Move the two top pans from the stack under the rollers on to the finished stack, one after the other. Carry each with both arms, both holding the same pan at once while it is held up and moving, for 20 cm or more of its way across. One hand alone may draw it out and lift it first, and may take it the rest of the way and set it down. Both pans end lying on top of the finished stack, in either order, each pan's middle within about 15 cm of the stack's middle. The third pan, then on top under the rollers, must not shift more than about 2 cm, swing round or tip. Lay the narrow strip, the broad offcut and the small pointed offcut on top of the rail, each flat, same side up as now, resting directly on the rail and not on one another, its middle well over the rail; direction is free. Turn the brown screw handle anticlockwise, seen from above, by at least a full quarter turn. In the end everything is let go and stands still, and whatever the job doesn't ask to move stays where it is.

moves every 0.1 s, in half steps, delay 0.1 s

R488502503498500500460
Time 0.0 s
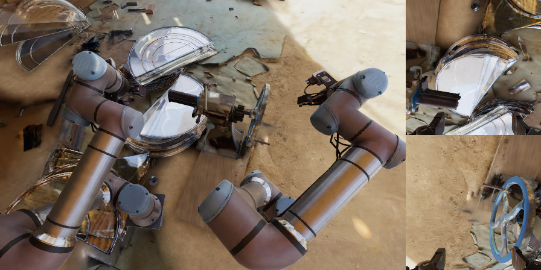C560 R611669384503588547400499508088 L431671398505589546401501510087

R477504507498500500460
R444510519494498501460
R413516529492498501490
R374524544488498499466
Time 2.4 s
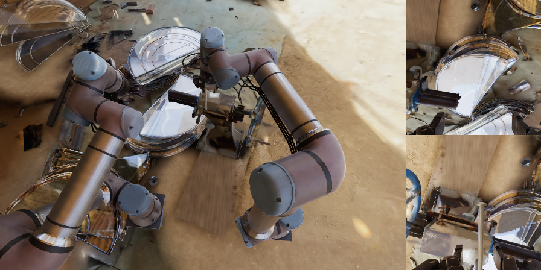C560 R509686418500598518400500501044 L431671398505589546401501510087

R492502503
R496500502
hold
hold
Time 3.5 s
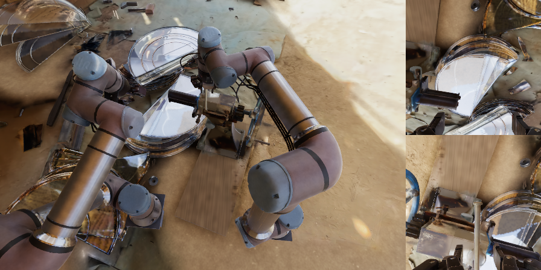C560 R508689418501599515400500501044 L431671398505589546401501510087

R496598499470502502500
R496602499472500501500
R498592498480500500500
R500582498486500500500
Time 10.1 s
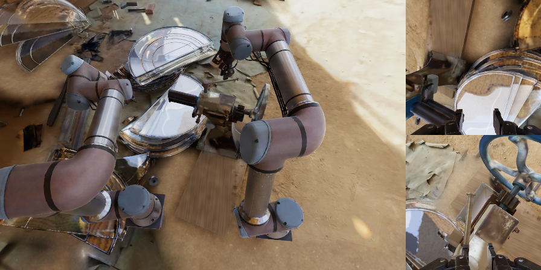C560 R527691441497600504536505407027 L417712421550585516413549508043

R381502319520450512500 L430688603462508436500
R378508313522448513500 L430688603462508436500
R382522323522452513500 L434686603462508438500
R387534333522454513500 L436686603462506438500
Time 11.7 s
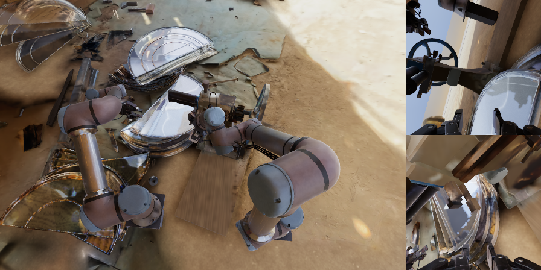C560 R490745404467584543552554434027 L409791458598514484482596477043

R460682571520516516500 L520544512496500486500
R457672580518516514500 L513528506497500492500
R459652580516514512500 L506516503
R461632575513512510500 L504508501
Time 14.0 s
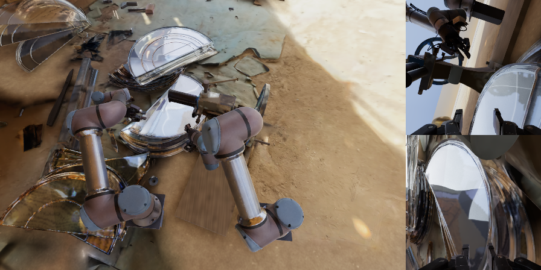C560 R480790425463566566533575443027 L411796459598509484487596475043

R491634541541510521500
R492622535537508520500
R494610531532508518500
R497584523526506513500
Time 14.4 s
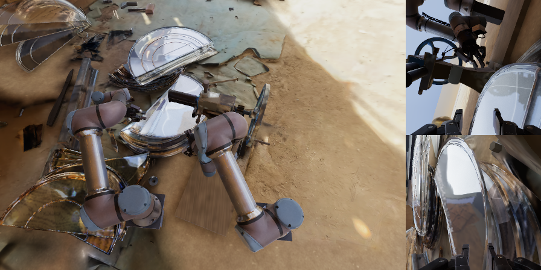C560 R478806430460551577524586455027 L411796459598509484487596475043

R498564516519504510500
R499540510513504506500
R499524506507502505500
R500512502
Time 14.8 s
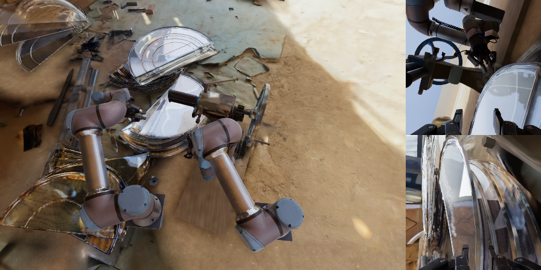C560 R478813432460543581520590462027 L411796459598509484487596475043

R500506502
hold
hold
hold
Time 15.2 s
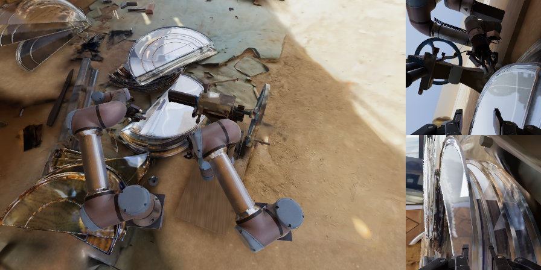C560 R478814433460542581519591462027 L411796459598509484487596475043

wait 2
R499502504
R495506507
R490510515
R487512524
R485510528
R484508532
R484506532
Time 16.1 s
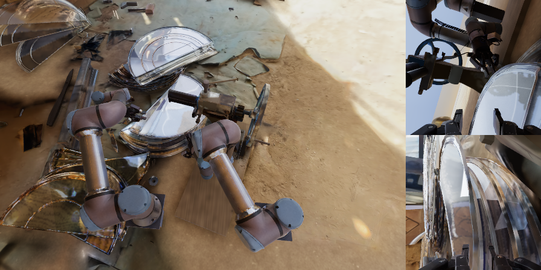C560 R477815436460542581519591462027 L411796459598509484487596475043

R482504532
R485504528
R489502522
R492502515
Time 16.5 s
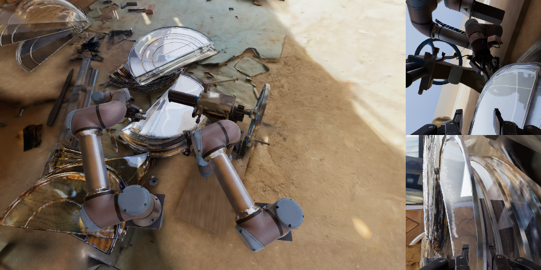C560 R475815439460542581519591462027 L411796459598509484487596475043

R495502509
R497500504
hold
hold
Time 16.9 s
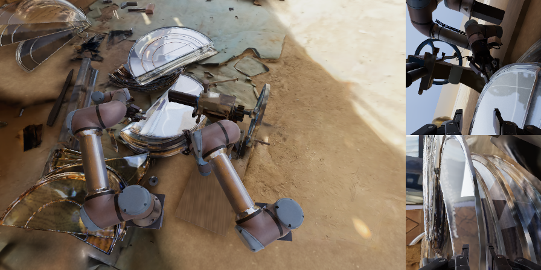C560 R474815440460542581519591462027 L411796459598509484487596475043

hold
R500500500500500500474
R500500500500500500474
R500500500500500500474
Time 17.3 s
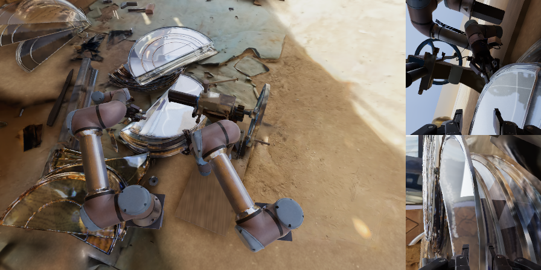C560 R474816440460542581519591462027 L411796459598509484487596475043

hold
R500498500502500500484
R500498500502500500489
R500498500502500500489
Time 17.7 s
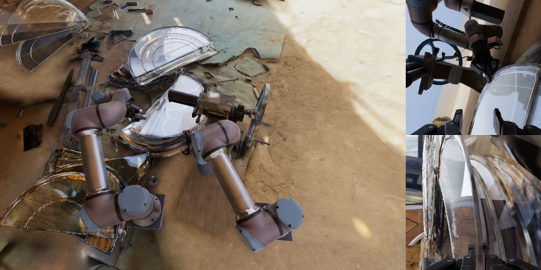C560 R474816440460542581519591462012 L411796459598509484487596475043

R500500500500500500489
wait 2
R500496498
R500492496
R499478492
R497462488
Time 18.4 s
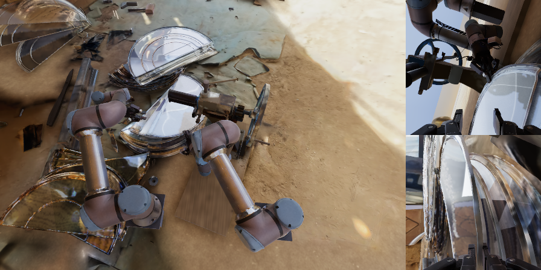C560 R474815440460542581519591462012 L411796459598509484487596475043

R493448477
R490436467
R483430446499502504490
R479428426497502506490
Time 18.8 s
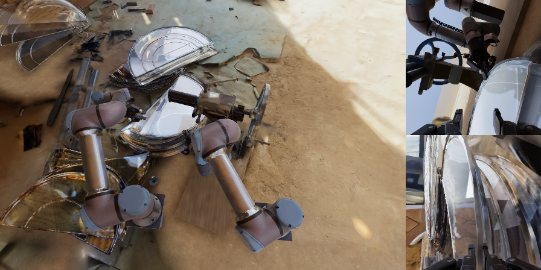C560 R473809437460543581519590462012 L411796459598509484487596475043

R473428409497504510490
R469430395495506511490
R468430387496506513490
R468430383494506513490
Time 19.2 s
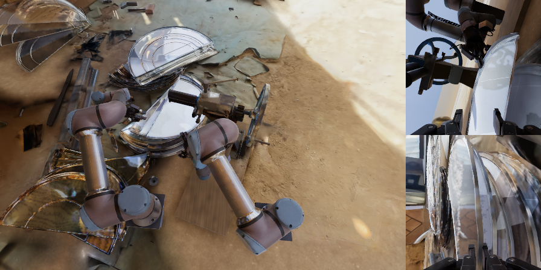C560 R470801426460542581515590460012 L411796459598509484487596475043

R467430381494506513490
R467430381494506513490
R468432385495506511490
R470436389495506511490
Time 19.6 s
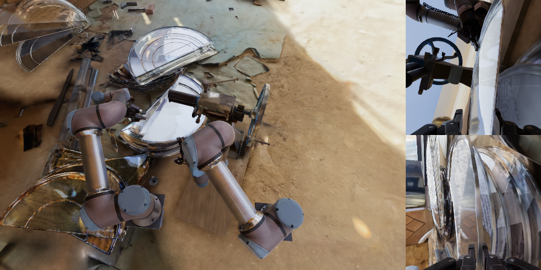C560 R466793412460543581509590457012 L411796459598509484487596475043

R474444402495504509490
R478450416497504508490
R482462436497504506490
R486472453497502504490
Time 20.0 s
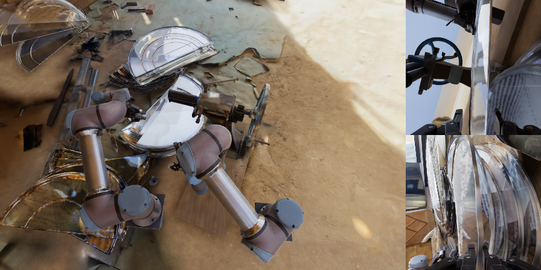C560 R463787400460542581505589456012 L411796459598509484487596475043

R492480469
R496488482
R497492490
R500494496
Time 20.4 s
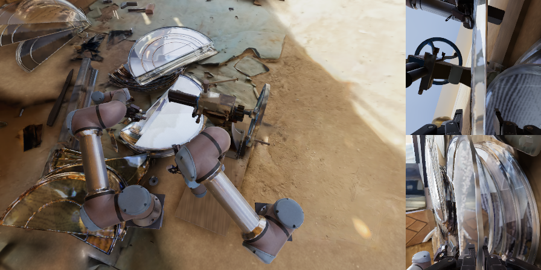C560 R462785397460543581504589455012 L411796459598509484487596476043

R500496498
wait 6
L510506501
L522510499
L544518499
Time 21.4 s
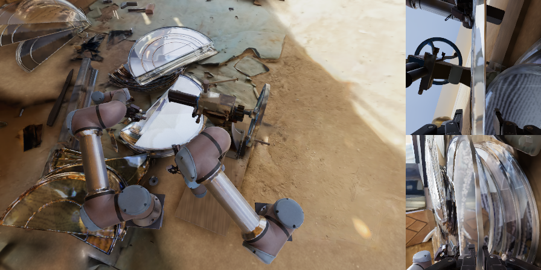C560 R462784397460543581504589455012 L411797459598509484487596476043

L562526498
L574526499
L580526496
L580520494
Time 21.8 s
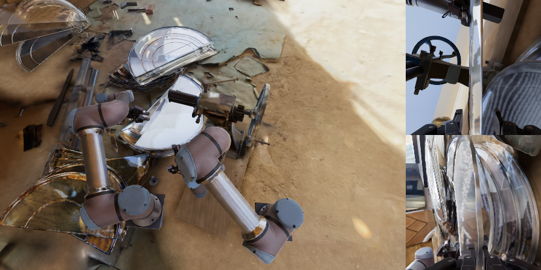C560 R462784397460543581504589455012 L419800459598509483487596476043

L578514493
L575510491
L571506491
L559504491
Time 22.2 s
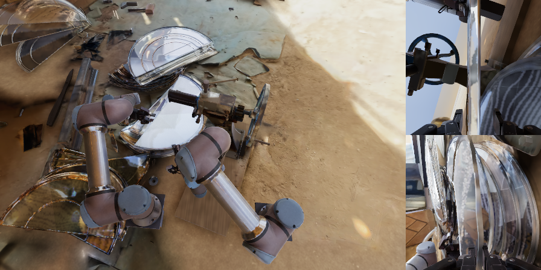C560 R462784397459543581504589455012 L428802458598509483487596476043

L548502494
L532500496
L520500498
L512500499
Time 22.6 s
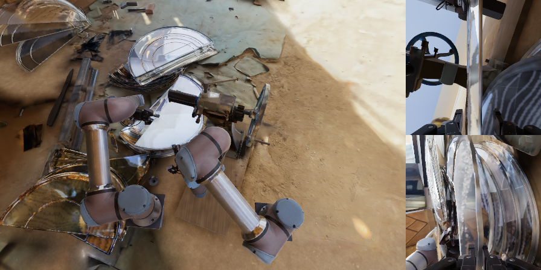C560 R462785397459543581504589455012 L433802457598509483487596476043

L506498499
hold
hold
hold
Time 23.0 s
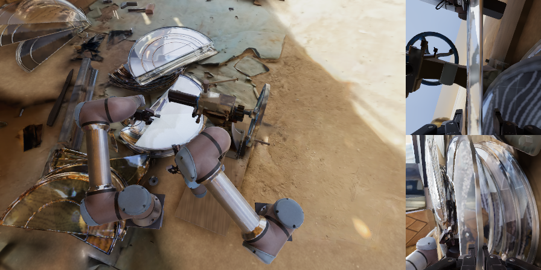C560 R462785397459543581504589455011 L434802457598509484487596476043

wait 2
L500500500502500500460
L500500500502500500460
L500502500502500500460
hold
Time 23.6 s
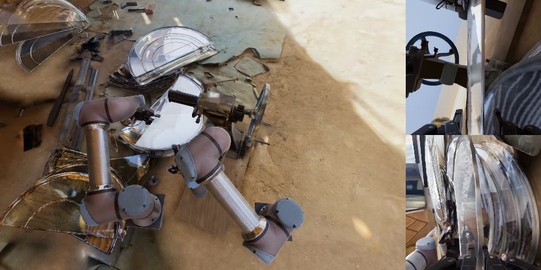C560 R462785397459543581504589455011 L434802457598509484487596476032

L500500500500500500468
L500500500500500500482
L500500500500500500493
L500500500500500500493
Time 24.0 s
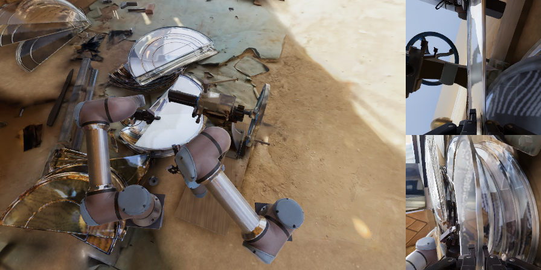C560 R462785397459543581504589455012 L434802457598509484487596476007

L500500500500500500493
hold
R498498500502500500490 L496496500
R496496500504498500490 L492492499502498500493
R492492499508496499490 L482478500508494499493
R486488500512492499490 L470466500512492499493
R480482502518488498490 L455448497518488498493
R474478503524484497490 L443432499524484497493
R470474506528482497490 L433420498528482497493
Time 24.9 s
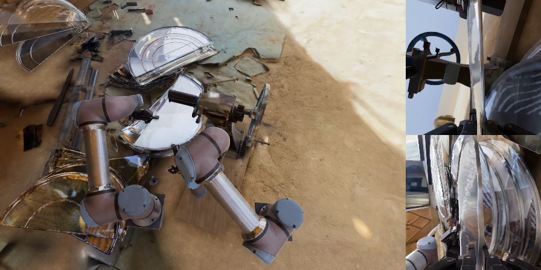C560 R460783397457538582506591460012 L430797457599509488489598481006

R467472508530480496490 L425412497530480496493
R461470509530478496490 L414414492528478497493
R455472508528476497490 L406418485528476497493
R446474503522474497490 L392430475522472497493
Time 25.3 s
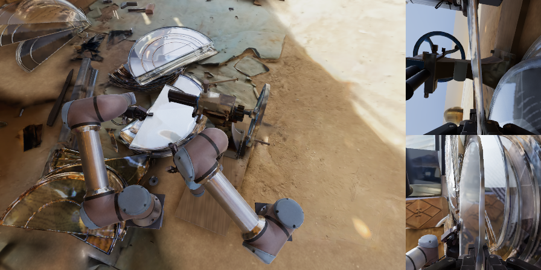C560 R456779398450529582510596472012 L421787456600508497492599492006

R437478500518472498490 L381442466518472498493
R427482495512470499490 L367456454512468499493
R418486490508468499490 L356468445508468499493
R412488487504466500490 L349478438504466500494
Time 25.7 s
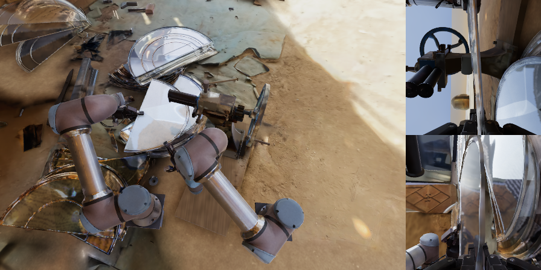C560 R448777397441524577513597480012 L407781452599507510493600498006

R406490487502466500490 L345484434502466500494
R402492488500466500490 L343486433500466500494
R398490490500466500490 L340488431500466500494
R396490491500466500490 L338488431500466500494
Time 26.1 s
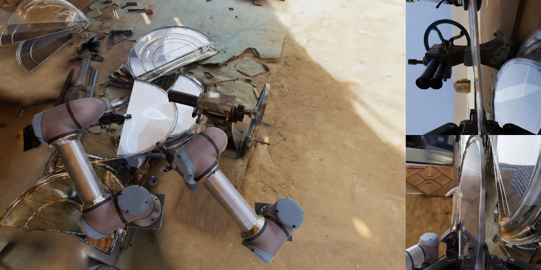C560 R437776396431523568516597483012 L388779444597507524493600498005

R394488493500464500490 L338488431500466500494
R391488495500464500490 L338488429500466500494
R389488495500464500490 L338488429500464500494
R387488498500466500490 L338488429500464500494
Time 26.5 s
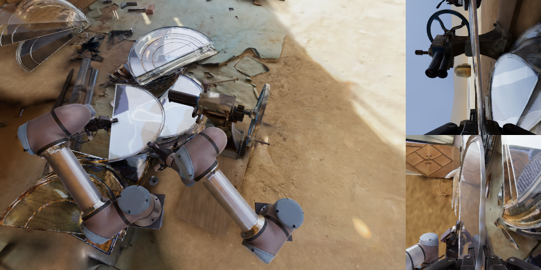C560 R424774395422523558518597486012 L369778436593507537494600497005

R385490498500466500490 L338488431500466500494
R387490500500468500490 L347490434500468500494
R391492499500468500490 L355490437500470500494
R405494501500472500490 L374494445500472500494
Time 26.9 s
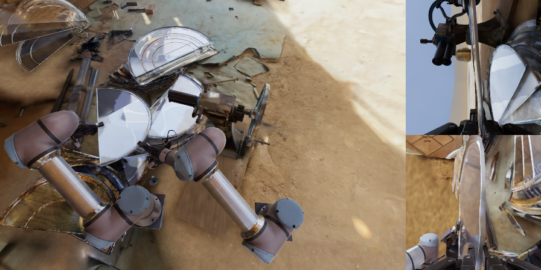C560 R410773395414523546520597488012 L350776428586507550494600497005

R418496502500476500490 L391496451500476500494
R436496500500482500490 L417498464500482500494
R452498500500486500490 L438500473500486500494
R470498500500492500490 L460500483500492500494
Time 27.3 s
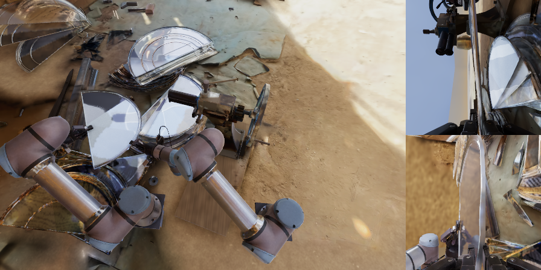C560 R401772396411523538521597490012 L338776422582507557494600496005

R482500500 L474502489
R490500499 L485502494
R494500499 L492502497
L496502499
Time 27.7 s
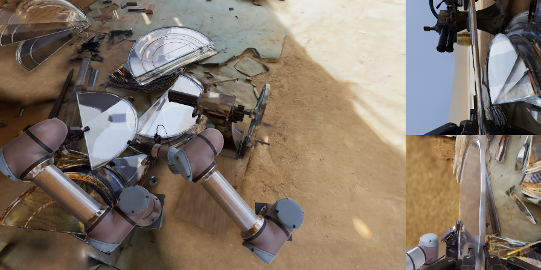C560 R399772396410523537521597491012 L335775421580507559494600496005

L496502499
hold
hold
R500502498500498500533
R500500500500500500533
